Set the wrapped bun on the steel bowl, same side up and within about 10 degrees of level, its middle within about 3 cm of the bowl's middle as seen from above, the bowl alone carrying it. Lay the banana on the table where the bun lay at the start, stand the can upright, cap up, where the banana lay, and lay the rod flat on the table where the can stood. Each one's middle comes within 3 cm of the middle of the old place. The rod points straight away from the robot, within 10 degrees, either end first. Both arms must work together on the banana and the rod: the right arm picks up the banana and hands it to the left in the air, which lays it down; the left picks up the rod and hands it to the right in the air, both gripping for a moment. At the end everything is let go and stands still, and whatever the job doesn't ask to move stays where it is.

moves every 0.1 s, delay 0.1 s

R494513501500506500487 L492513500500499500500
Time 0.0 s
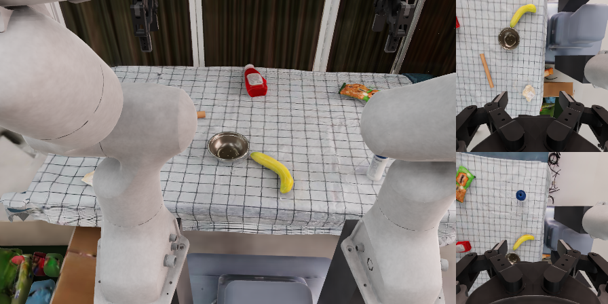C545 R583607441501600498501498400085e583520324 L459607443501600499499499400085e457520326

R488527502500512500487 L484525501500498500500
R486531503500513500488 L481529501
R482540503500514500500 L476538500499497501500
R480544503499515501500 L473543500499497501500
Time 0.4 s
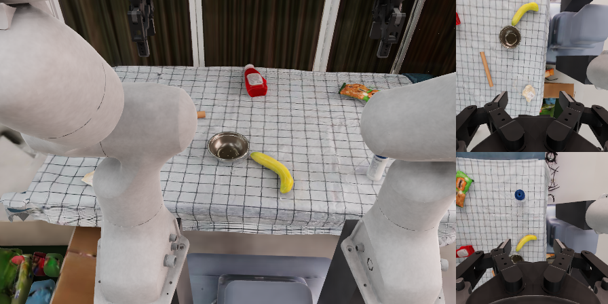C545 R581611442501600499492499400072e583520325 L457611443502600500502499400085e458519327

R479547504499517501500 L470547501
R484539503499514501500 L475539501499499501500
R484539504499514501500 L475539501499499501500
R483540504499516501500 L474540501499499502500
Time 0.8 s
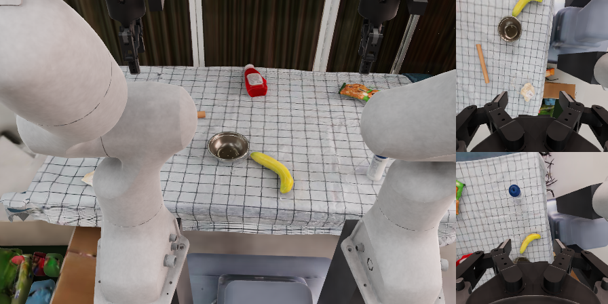C545 R576622442501600499478500402072e581518330 L450622443502600500506500400085e458517332

R481543505499518501500 L472544501499498502500
R485537503499514501500 L477537500
R484539503499514501500 L476539499499499501500
R483541503499516501500 L474541500499499501500
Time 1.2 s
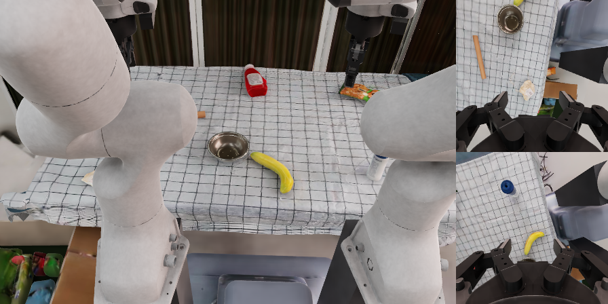C545 R572631443501600500464500407072e580515337 L443632444502600500510500401085e458515339

R481545504499518501500 L471545500499499501500
R485538502499514501500 L476538499
R484540502499514501500 L475540499498499501500
R484541503499516501500 L474541500498499502500
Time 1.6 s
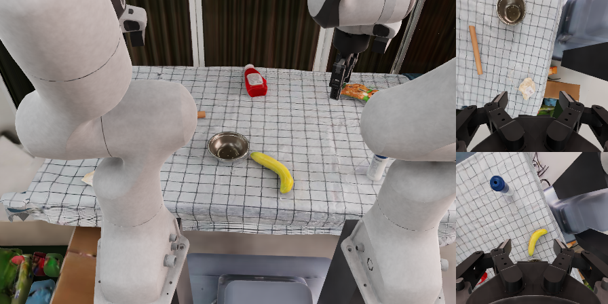C545 R567642444501600500450500414072e578513347 L436643444502600501514500401085e456513350

R481545503499518501500 L471545500499498502500
R484538501499514501500 L476538498
R483540501498514501500 L476540497498499501500
R483542502499516502500 L475542498
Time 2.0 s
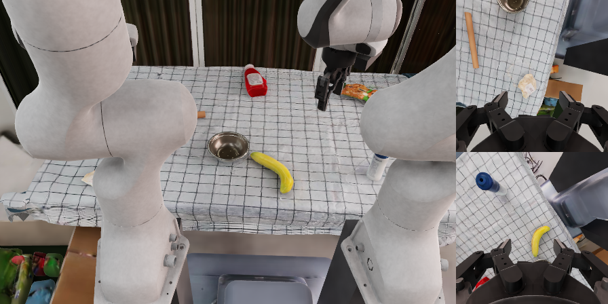C545 R563651445501600500439501421072e577512357 L430652445501600501517501401085e454512361

R481545503499517501500 L472544500499499501500
R484538502499514501500 L476538501
R483540502498513501500 L476540502498498500500
R482541505499514501500 L475541503498497500500
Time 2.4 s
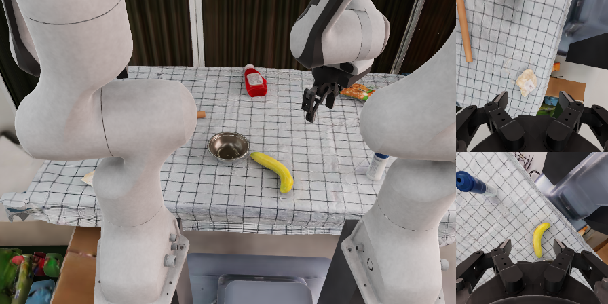C545 R559660445501600500427501432072e576513370 L424662444500600501519501402085e451513373

R480544507499516501500 L472545504499497500500
R482538506499513502500 L475538503
R481541505498514502500 L475541502498498501500
R482543506498515502500 L476543503498498501500
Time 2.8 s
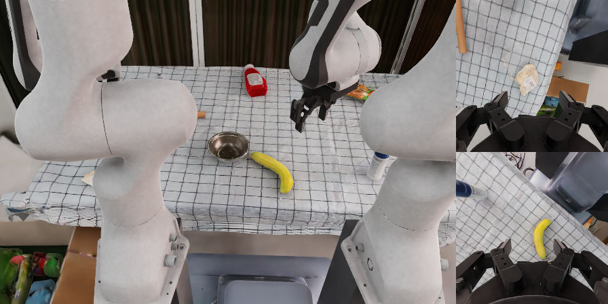C545 R555670446501600501418502442072e577516383 L417671444501600501523501403085e448517387

R481546506499517502500 L476547504499497500500
R482540504499513502500 L481540504
R482542503498513501500 L480544503499498500500
R482544504499514500500 L480546504500498500500
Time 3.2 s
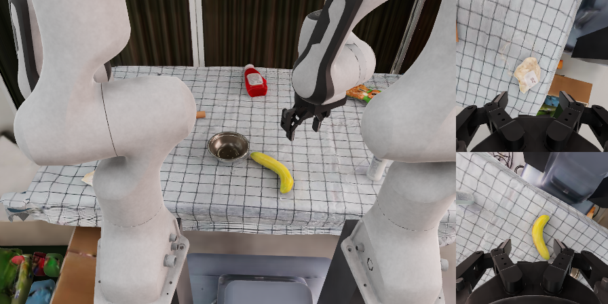C545 R551680447500600501410500456072e576521396 L410682444500600500526500403085e443523399

R483545505499515500500 L480547504500497500500
R485540504500512500500 L484542503
R488539503499509500500e468530531 L487540503
R492536503500507500500e470528526 L491536504
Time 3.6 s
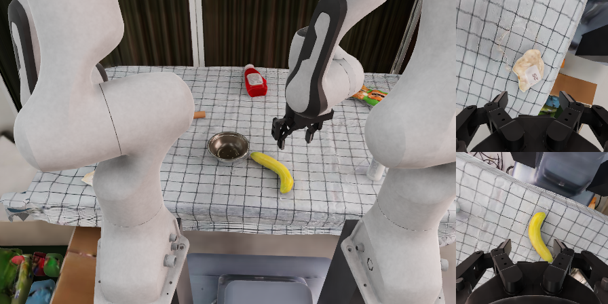C545 R547689447500600500405500469072e569528406 L405692444500600500529500404085e435531408

R493532503500505500500 L494532505500499500500
R495529503500504500500 L495528504
R497525503500503500500 L496525503
R498522504500503500500 L497521503
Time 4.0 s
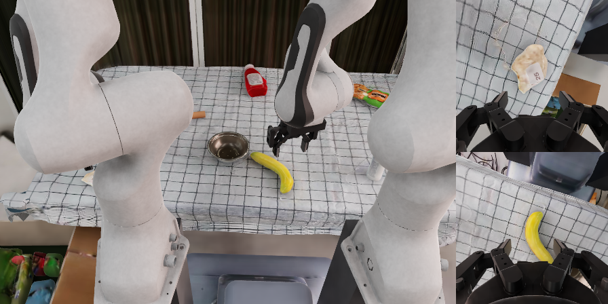C545 R544697448500600499403499474072e563534412 L402700444500600499530499405085e430537413

R498519504e483517511 L497519502
R497518503501503499500e482516510 L497517502
R495518501 L497517502
R494518500501502500500 L497517502501500500500
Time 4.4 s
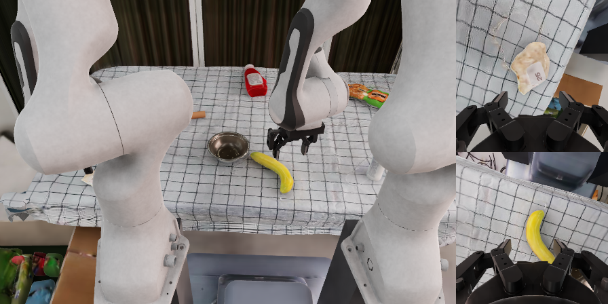C545 R545700448500600499403500477072e561536414 L402703445500600499530499405085e428540415

R497516500 L498515502
R499513501 L499512502
R499511501 L500510501
R499509502 L501508501
